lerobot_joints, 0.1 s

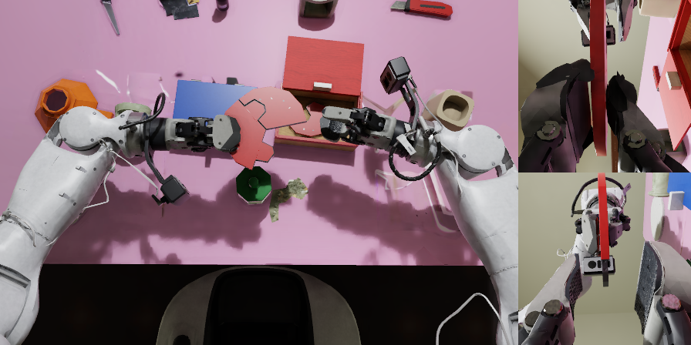R joints -59 -53 56 -70 40 -11 61, 462 -108 177, 28 96 -5, -4 -4 -100, 37. L joints 51 -63 -45 -59 136 21 72, 422 50 182, 0 -100 0, 0 0 -100, 7. Camera 229 3 925, 17 0 -98, 2 -100 0
{"right_j1.pos": -58.8, "right_j2.pos": -53.2, "right_j3.pos": 56.1, "right_j4.pos": -70.1, "right_j5.pos": 40.5, "right_j6.pos": -10.7, "right_j7.pos": 61.2, "right_grip.pos": 31, "left_j1.pos": 51.1, "left_j2.pos": -62.7, "left_j3.pos": -45.4, "left_j4.pos": -59.2, "left_j5.pos": 135.9, "left_j6.pos": 20.8, "left_j7.pos": 71.6, "left_grip.pos": 6}

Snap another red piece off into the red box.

{"right_j1.pos": -57.1, "right_j2.pos": -55.3, "right_j3.pos": 55.5, "right_j4.pos": -67.4, "right_j5.pos": 40.4, "right_j6.pos": -12.1, "right_j7.pos": 63.1, "right_grip.pos": 32, "left_j1.pos": 51.1, "left_j2.pos": -62.7, "left_j3.pos": -45.4, "left_j4.pos": -59.2, "left_j5.pos": 135.9, "left_j6.pos": 20.8, "left_j7.pos": 71.6, "left_grip.pos": 0}
